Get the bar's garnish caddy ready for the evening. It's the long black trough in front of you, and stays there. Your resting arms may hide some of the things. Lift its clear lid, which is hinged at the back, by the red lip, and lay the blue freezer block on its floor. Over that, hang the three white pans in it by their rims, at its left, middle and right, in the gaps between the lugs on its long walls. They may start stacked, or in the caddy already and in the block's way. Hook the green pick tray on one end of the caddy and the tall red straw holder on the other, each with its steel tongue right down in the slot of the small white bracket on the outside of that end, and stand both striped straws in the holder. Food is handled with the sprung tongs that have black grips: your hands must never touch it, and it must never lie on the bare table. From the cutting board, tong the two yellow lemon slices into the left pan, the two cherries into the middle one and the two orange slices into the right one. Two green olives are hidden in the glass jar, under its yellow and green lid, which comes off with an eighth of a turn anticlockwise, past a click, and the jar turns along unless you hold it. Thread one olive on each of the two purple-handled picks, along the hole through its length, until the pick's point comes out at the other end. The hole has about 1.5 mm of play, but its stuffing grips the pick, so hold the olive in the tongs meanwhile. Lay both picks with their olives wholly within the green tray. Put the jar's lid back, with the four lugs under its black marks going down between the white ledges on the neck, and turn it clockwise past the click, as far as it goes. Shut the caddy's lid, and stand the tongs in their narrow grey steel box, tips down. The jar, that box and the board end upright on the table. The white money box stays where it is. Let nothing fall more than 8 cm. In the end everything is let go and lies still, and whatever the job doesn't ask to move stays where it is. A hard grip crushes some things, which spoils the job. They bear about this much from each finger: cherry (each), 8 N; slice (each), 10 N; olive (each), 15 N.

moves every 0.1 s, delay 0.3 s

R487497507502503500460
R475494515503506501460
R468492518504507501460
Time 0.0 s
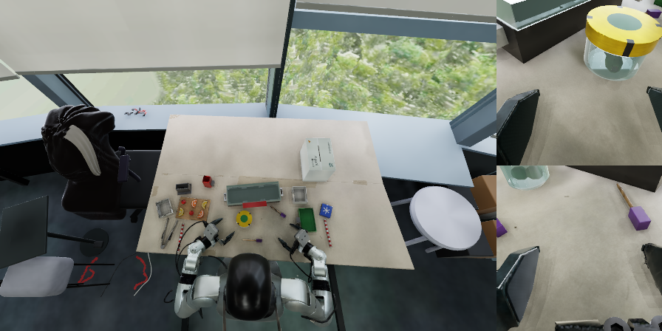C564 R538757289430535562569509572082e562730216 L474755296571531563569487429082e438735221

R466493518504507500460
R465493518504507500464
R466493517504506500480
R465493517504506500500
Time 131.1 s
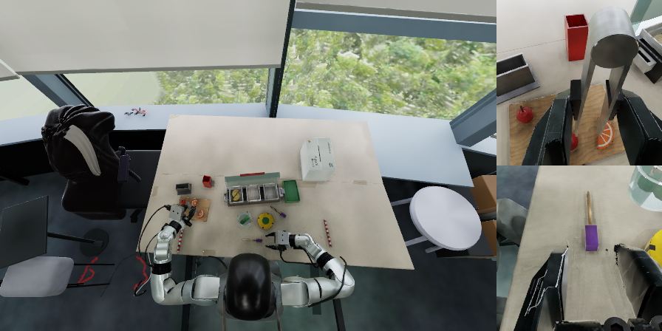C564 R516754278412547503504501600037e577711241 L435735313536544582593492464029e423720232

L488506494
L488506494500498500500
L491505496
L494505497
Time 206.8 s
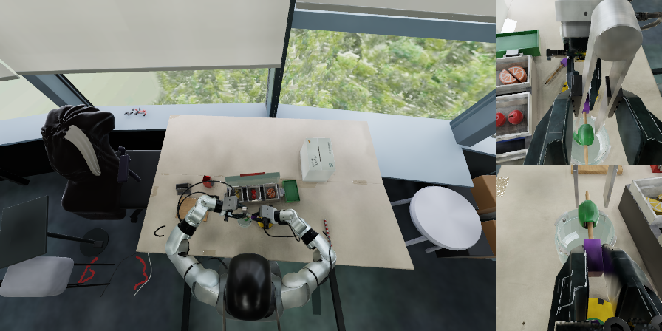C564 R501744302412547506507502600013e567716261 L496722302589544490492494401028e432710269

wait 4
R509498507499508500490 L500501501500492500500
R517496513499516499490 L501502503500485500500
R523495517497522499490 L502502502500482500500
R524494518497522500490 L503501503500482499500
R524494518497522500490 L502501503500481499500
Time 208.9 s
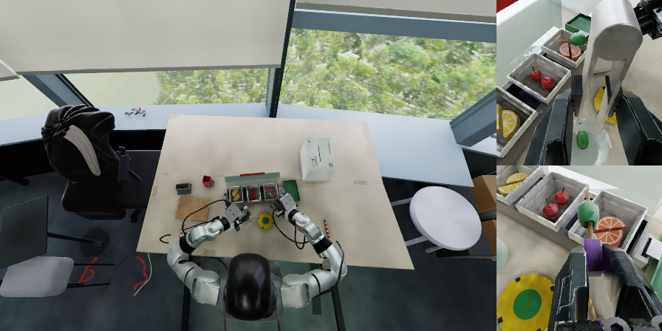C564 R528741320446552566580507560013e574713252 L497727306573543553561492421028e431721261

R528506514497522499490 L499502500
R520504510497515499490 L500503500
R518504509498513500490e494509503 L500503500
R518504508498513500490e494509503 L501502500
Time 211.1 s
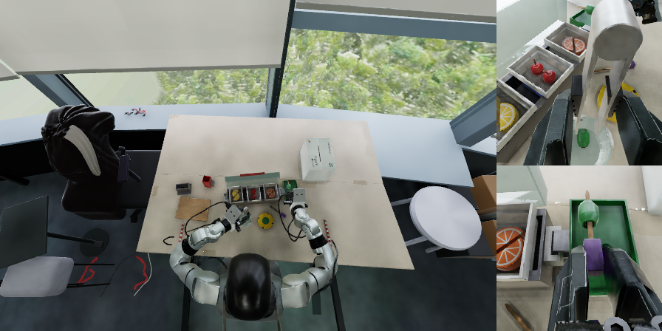C564 R546747330488557581599508509013e569720254 L497730306571543555564492423028e432724259

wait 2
R500504500500500501490
R499508500
R498508500
R497508500
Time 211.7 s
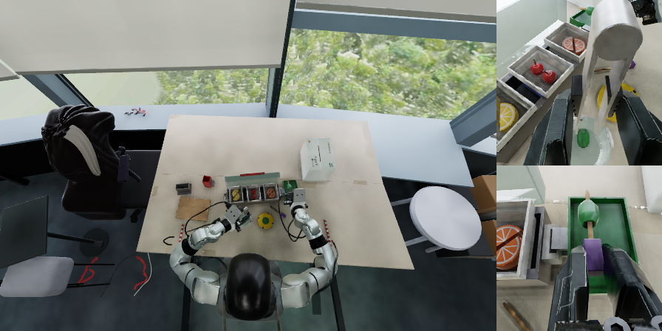C564 R546747330488557581599507509013e569720254 L497730306571543555564492423028e432724259

R498508500
R498509500
R498508500
R497507500
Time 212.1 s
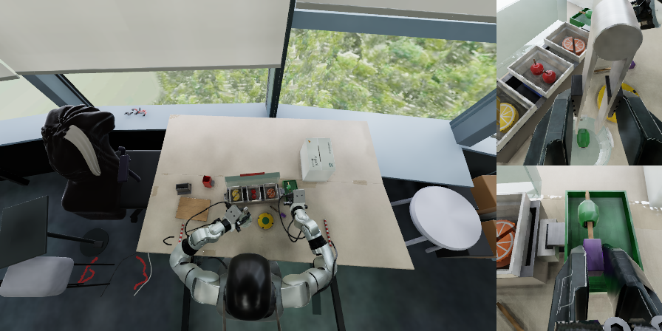C564 R547750330489557581599508509013e569721254 L497730306571543555564492423028e432724259

R497505500
R497503500
R498501500
R498501499
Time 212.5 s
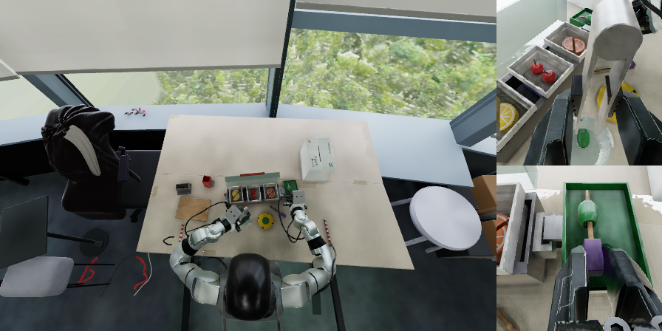C564 R547753330489557581599508509013e568722253 L497730306571543555564492423028e432724259

R498501499
R498501499
R498501499
hold
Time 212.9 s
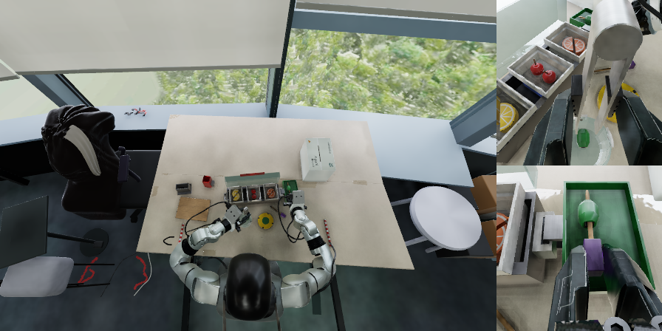C564 R547753330489557582599508509013e568722253 L497730306571543555564492423028e432724259

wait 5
R500501500500500501514
R500500500500500500512
R501500500500500500509
R500498501
R500498501
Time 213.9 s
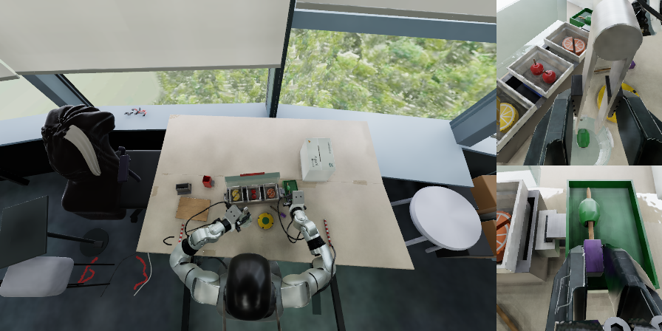C564 R546753330488557581599509509019e568722253 L497730306571543555564492423028e432724259

hold
R501491498
R501483495
R501477493
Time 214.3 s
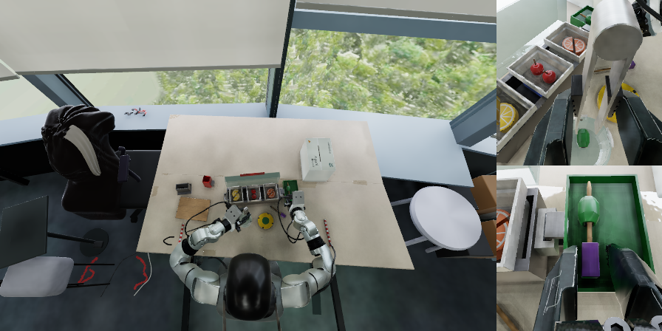C564 R546753330488557581599509509023e568722253 L497730306571543555564492423028e432724259

R502477491
R501484488501494500513
R500491484502487500513
R499496483503482500507
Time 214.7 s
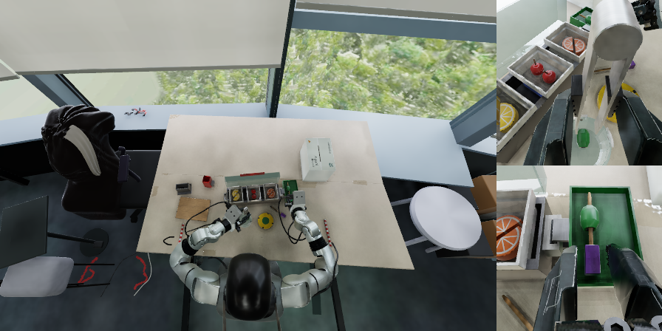C564 R546748328487557581599508510023e570720252 L497730306571543555564492423028e432724259

R498495484505480500500
R498495485506480500500
R499497484506480500500
R499499484506481500500
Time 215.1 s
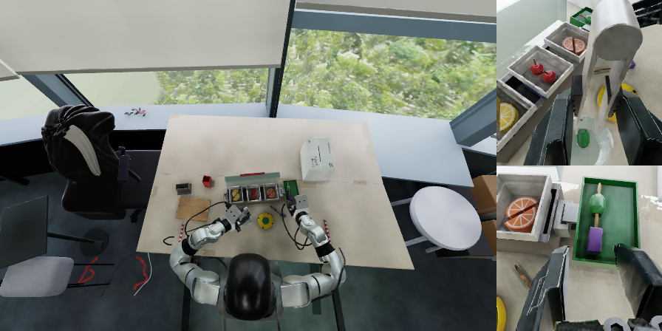C564 R546747322474557578596509526035e574716247 L497730306571543555564492423028e432724259

R501500484506481499500
R502503485506481499500
R502505484506481499500
R502509484505482499500
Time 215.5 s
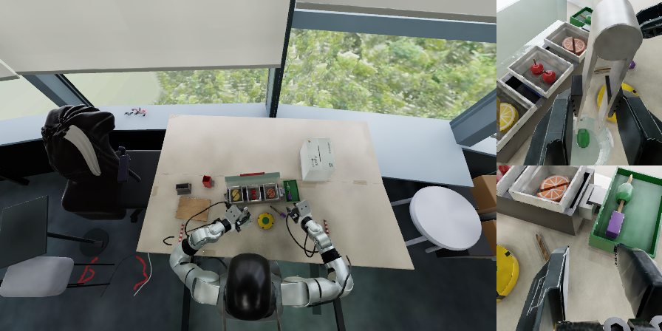C564 R545747315454553572587508549035e577713241 L497730306571543555564492423028e432724259

R503510485504484498500
R503509489503487498500
R502510490502490499500
R503509492501492499500
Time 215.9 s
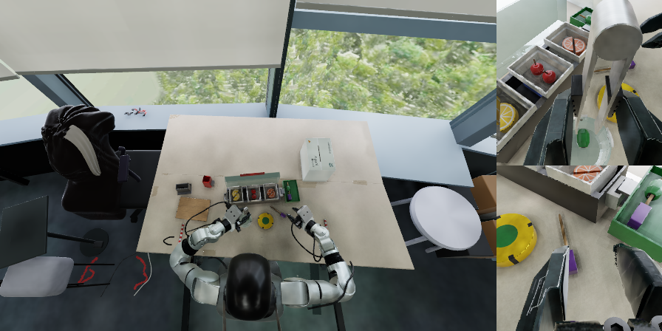C564 R544749309438549562573505568035e577712238 L497730306571543555564492423028e432724259

R502508494501494499500
R502507494501494499500
R502507494502494500500
R502507495502494500500
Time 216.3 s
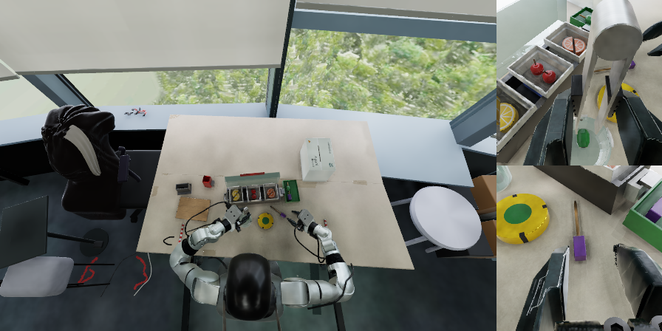C564 R544752306431548554563503577035e577714237 L497730306571543555564492423028e432724259

R502504497501497500500
R502502499
R502501500
R503501500
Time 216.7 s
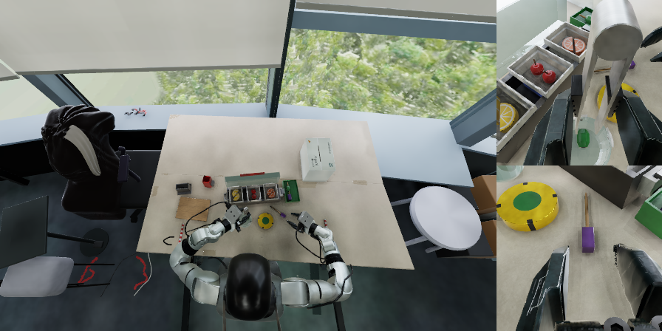C564 R544754304427547550557502582035e576715238 L497730306571543555564492423028e432724259

R503501500
R502500500
hold
hold
R496505503500502499500 L500505500500500501500
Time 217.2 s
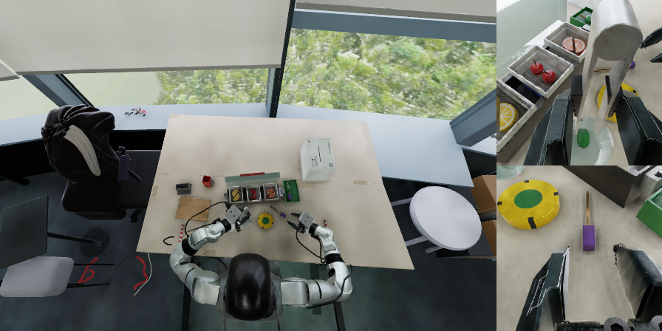C564 R544755303427547549557502582035e576715238 L497730306571543555564492423028e432724259

R491509508500503499500 L500510500499500502500
R487511510 L500518500500499502500
R488511508 L500521501500498501500
R492511506 L499520501
R495508503 L500511501
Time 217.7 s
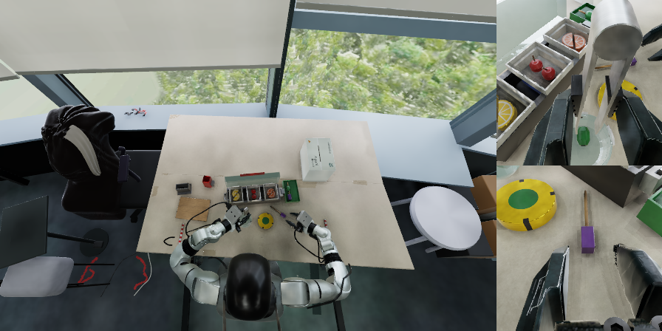C564 R542756305428547551558501581035e575717239 L497732306571544555564492424028e432725258

R496506503 L500509502501498501500
R495505503 L500509502
R494504504 L500511501
R495504504 L499510501
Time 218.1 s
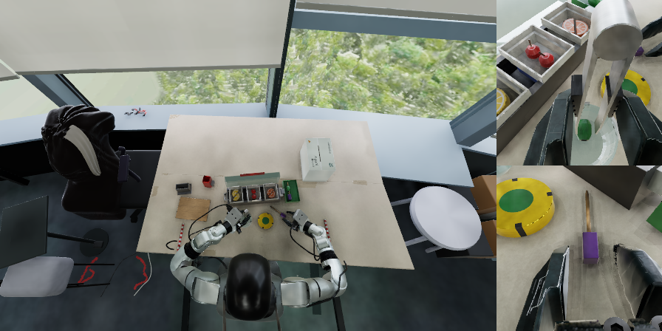C564 R540759307428548551558502581035e574719241 L497738305570545556565493425028e433728255

R495504503 L500509500501499500500
R496504503 L500508500
R495504503 L501508501
R496503503 L501505501
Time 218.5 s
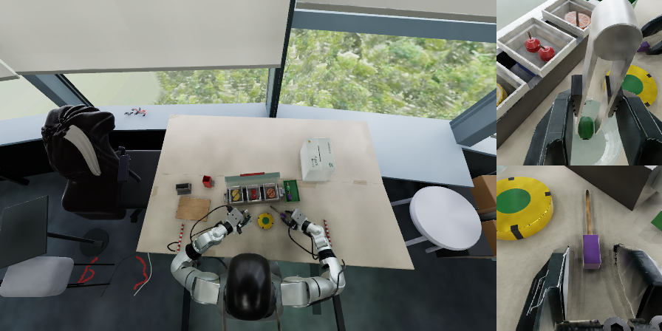C564 R538760308428548551558501581035e573720242 L497742306568545557567493426028e433729253

R497501502 L500503500
hold
R498500501
R498500501
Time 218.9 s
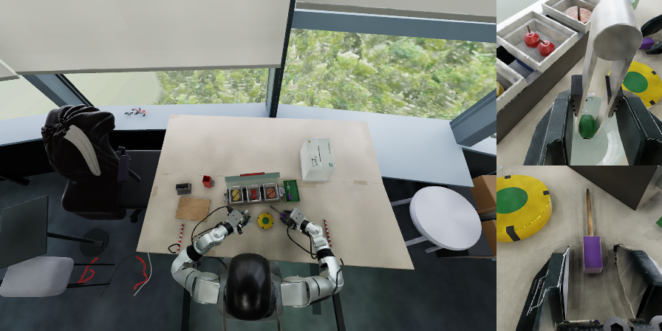C564 R537762309428548551558502581035e572721243 L497744306568545558567493426028e433730252

R498500501
hold
hold
hold
hold
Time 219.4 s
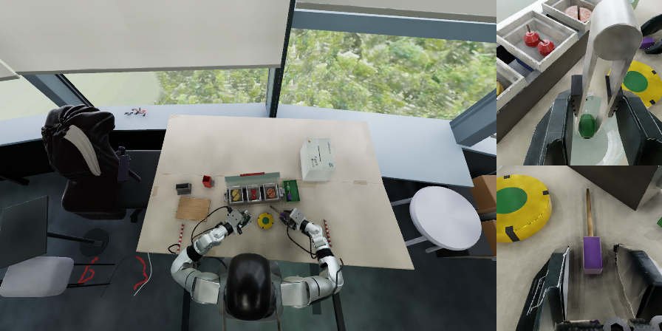C564 R537762309428548551558502581035e572721243 L497744306568545558567493426028e433730252

R500500500500501500465 L501500500500499500490
R500500500500501500465
R499499500500500500479 L501500500500500500490
R500500499500500500488 L501500499499500500490
R500500499500500500488 L500500499499500500490
R500500499500500500488
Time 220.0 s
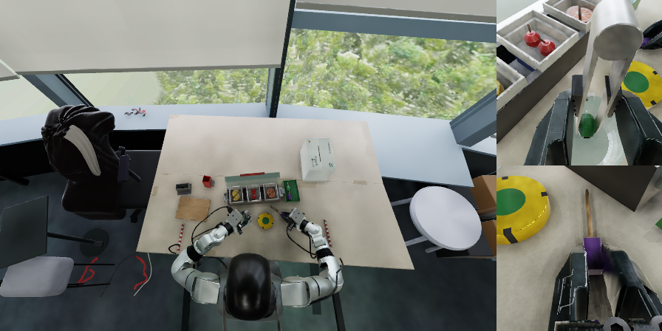C564 R537762309429548551559501581013e572722243 L497744306568545559568493427028e433730252

R500489500 L500486500500502500490
R501479500 L500472500500503500490
R493477496502494500490 L500463500500504499490
R486480492504488501490 L500463498499504499490
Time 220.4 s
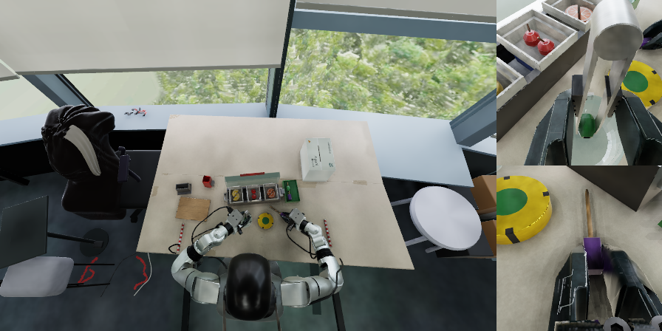C564 R537762309429548551559501581013e572721243 L497744306568545558567493426028e433730252

R482483489505483500490 L499474497499509500490
R481483488506481498490 L499484496499514500490
R481484487506481497490 L497495498498517500490
R481485487506481498490 L497497502500518499490
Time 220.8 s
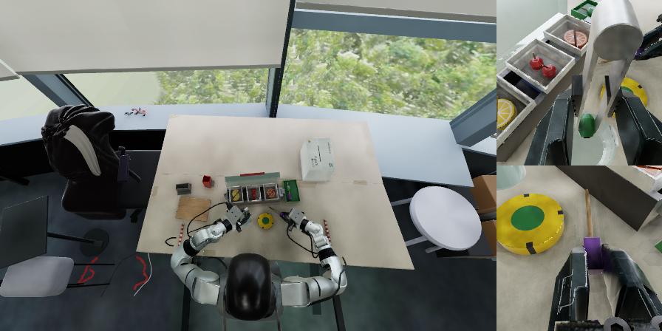C564 R534755307425547546552499585013e574718243 L497732306571544555563494422028e433725258

R481485487506481498490 L498497502501519499490
R482486488506482498490 L498498501501519499490
R489491491504488498490 L497498503501512500490
R489493494503491499490 L497499503501511500490
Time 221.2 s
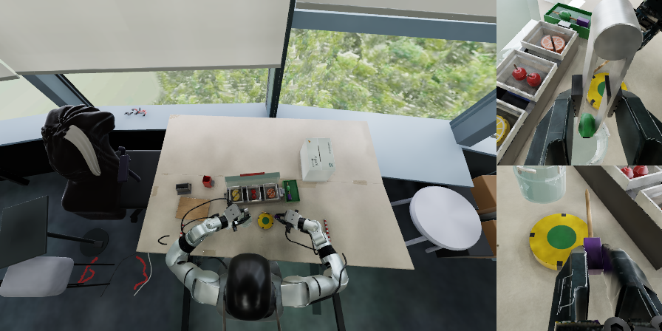C564 R527749303417546531531492595013e575716245 L497730304582545536544492410028e430720260

R488494495503492499490 L498498502501511499490
R487493496503492499490 L497498503501511499490
R488496496502494499490 L497498502501510500490
R490498498501497500490 L497498503501508500490
